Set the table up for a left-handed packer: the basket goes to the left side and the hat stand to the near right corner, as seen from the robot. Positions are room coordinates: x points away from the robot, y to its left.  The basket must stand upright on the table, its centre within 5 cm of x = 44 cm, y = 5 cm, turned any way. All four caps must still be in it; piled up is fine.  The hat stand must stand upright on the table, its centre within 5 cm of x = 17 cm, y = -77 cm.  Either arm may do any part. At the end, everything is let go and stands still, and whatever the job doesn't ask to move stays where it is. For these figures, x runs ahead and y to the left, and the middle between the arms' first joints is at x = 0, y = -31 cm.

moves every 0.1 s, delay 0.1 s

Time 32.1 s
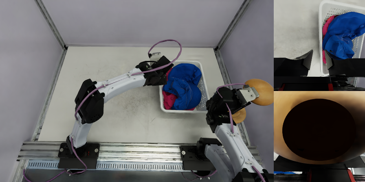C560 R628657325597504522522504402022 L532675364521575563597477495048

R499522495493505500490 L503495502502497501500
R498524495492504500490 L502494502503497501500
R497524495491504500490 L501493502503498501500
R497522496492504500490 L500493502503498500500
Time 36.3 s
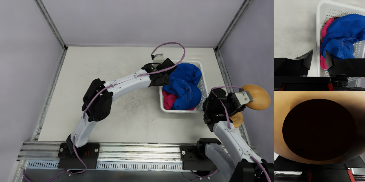C560 R628665322599506514514499401022 L536681368518573565597477498048

L505517510
L504519509
L503521509
L502521508
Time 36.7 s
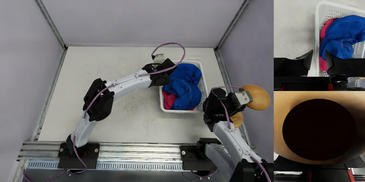C560 R628665322599506514514499401022 L538682369519573566597476498048

L502521508
L501520507
L500519506
L500518505499501502500
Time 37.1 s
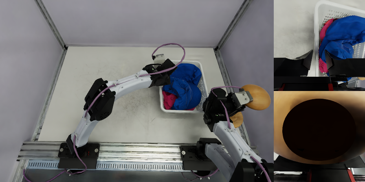C560 R628665322599506514514499401022 L538683370520572566597475498048

L499518505499501503500
L499518505498501503500
L499518505498501503500
L499515504
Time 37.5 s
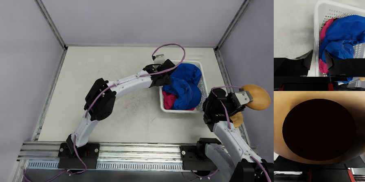C560 R628665322599506514514499401022 L538685370519573566597476498048

L500506503
L502497502
L503495500
L502495500
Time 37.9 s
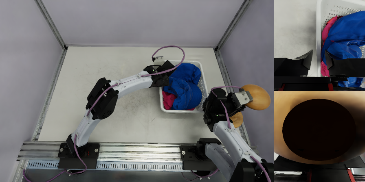C560 R628665322599506514514499401022 L538689371518574565598479498048

L502496500
L501497500
L501497500
L500498500
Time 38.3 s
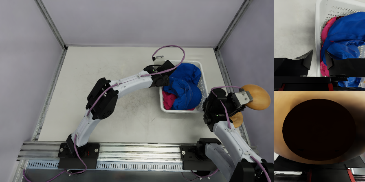C560 R628665322599506514514499401022 L538689371519574565598478497048

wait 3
L500499499501500500460
L500499499501500500460
L500499500501500500465
L499499499500500500491
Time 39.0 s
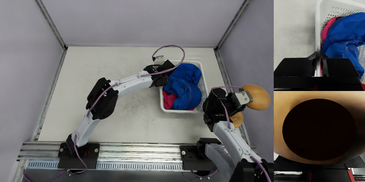C560 R628665322599506514514499401022 L538688371519574565597478497009

L499499499500500500491
L499500499500500500491
L494500500
L489500500
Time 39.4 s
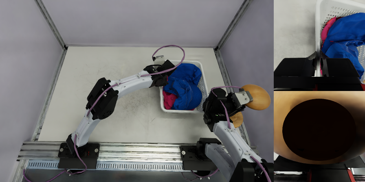C560 R628665322599506514514499401022 L538688371519574565597477497009

L479500501
L469499502
L457500504
L451500507
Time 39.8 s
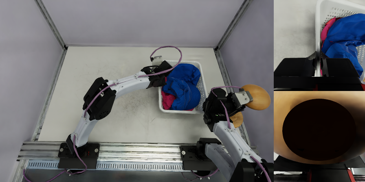C560 R628665322599506514514499401022 L535688371521572566597475496009

L447500508
L446500509
R500507500 L447499508
R500514500 L447499507
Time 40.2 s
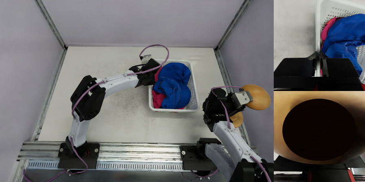C560 R628665322599506514514499401022 L521688373520573565597476498009

R500521500 L449499506
R500531498 L450499506
R500537496 L450499506
R500538496 L451499506
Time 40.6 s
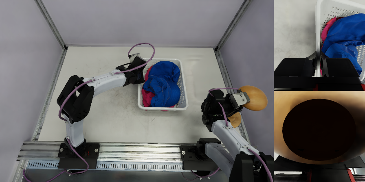C560 R628670322599506514514499401022 L506688376519574565597476498009

R500532497 L450499506
R500525498503500500490 L450499506
R500520499505500500490 L451499505
R500516498505500500490 L451499505
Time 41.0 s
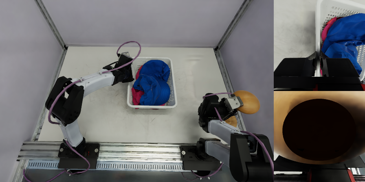C560 R628680322599506514514496401022 L491688378519574565597476499009

R500514497503500500490 L452499505
R500511496 L454499505
R500508495 L453499505501502501492
R500508494 L453499504
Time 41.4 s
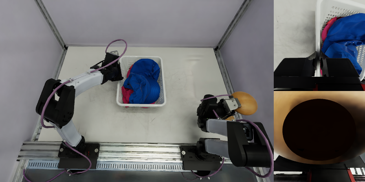C560 R628683323599506514514499401022 L477688380519574565597476500009

R500508493 L454499504
R500507493 L453500504
R500507492 L454500505
R500507492 L455500504
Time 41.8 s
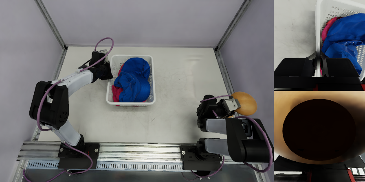C560 R628684323599505514514501401022 L462688382518574565597476500009

R500507492498500500529 L455500504
R500506493498500500529 L454500503
R500504495498500500527 L455500502
R496504495496498500540 L455500502500502500492
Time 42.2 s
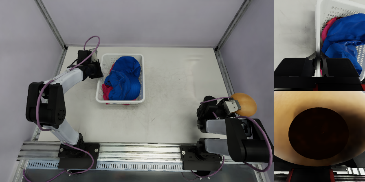C560 R628684322599505513513503401049 L447688385518574565597476501009

R492503496495496500538 L457500503
R488500497496495500527 L458500504500503500492
R481496498496491500500 L457500506500504500492
R476495497494488499500 L456500508500504500492
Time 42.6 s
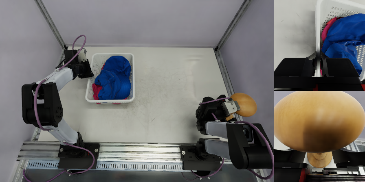C560 R626682323598504517517505402087 L433688385517573566597476502009

R473495496493487499500 L457500510500504500492
R474499496490486498500 L457501510500504500492
R477502496488487497500 L457501509500504499492
R479499499489487497500 L457501509500504499492
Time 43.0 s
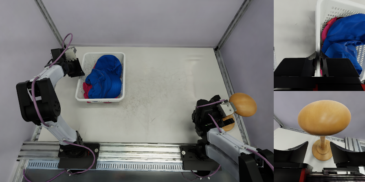C560 R616679324594504533533509406087 L419688387517573566597476502009

R480497502491487497500 L456501508500504499492
R480495503493487497500 L457501508500504499492
R480495505493487497500 L459502507500504499492
R479493507494486498500 L460502507500504499492
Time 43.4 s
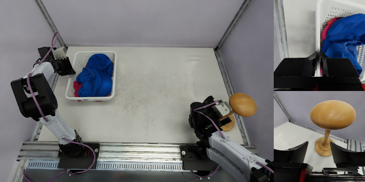C560 R609678325588504547547505412087 L404688390517573566597476502009

R481493508495487498500 L465502506500503499492
R482493508496488499500 L469502505500503499492
R488495506495492499500 L476502504500503499492
R492498504495494498500 L481502503500503499492
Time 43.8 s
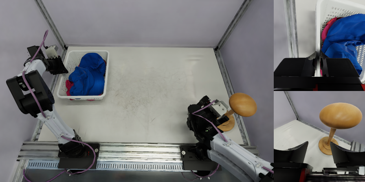C560 R603676327582504557557505418087 L393688391517573566597476502009

R496499503495496498500 L486502503500503499492
R497499503495497499500 L489502502
R497500503496497499500 L492502502
R497501502495497499500 L494502502
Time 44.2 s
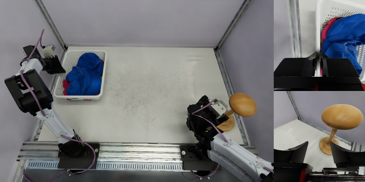C560 R603676327581504559559504419087 L390688392518573566597476501009

R497500502496497499500 L496502502500502499532
R498500502497498499500 L496502502500502499532
L496502501500501499528
L498504500
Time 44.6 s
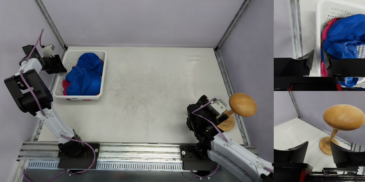C560 R602676328579505560560501420087 L389688392517573566597477500039

L500505499498501497500
L502505500499501497500
L503503500499501497500
L503493497500501498506
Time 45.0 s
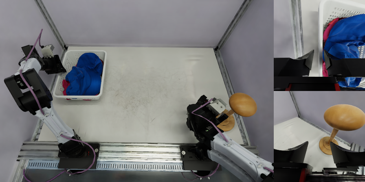C560 R602676328579506561561500421087 L387689393518573565597477500040

L501484496500501499506
L498470493501500502511
L497458490502500505507
L499452485503500508530
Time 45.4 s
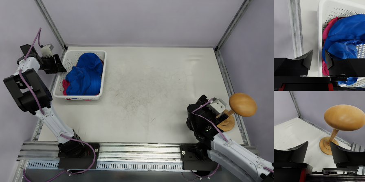C560 R602676328579505561561501421087 L387687392519574564597475500050

L501447483504500511526
L500449485505499512518
L499456486504499513511
L500467487502498512510
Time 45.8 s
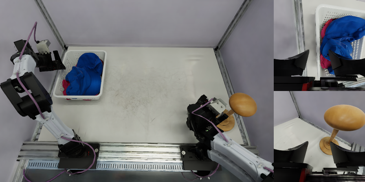C560 R602676328579505561561501421087 L388676388516573567598481498079

L501475487501498512508
L501479488500498511500
L502481489501499510500
L504487491500499507500
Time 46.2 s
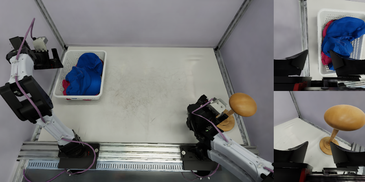C560 R602676328579505561561501421087 L386669386509573568599489499087

L506489492500499507500
L507490491499499507500
L507489490499499508500
L507487489500499508500
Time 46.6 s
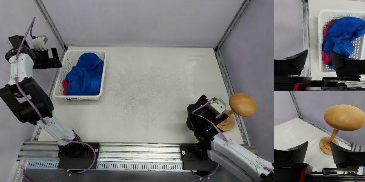C560 R602676328579505561561501421087 L386667385506573568600493499087

L506489490500499506500
L505493491500499505500
L504496493499499504500
L505498494499499504500
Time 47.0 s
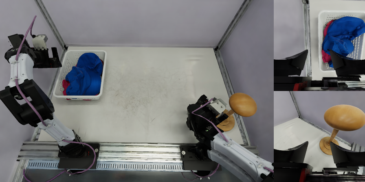C560 R602676328579505561561501421087 L387665384504573568600496499087

L505497494499499503500
L505497495500500503500
L504496496
L502496497
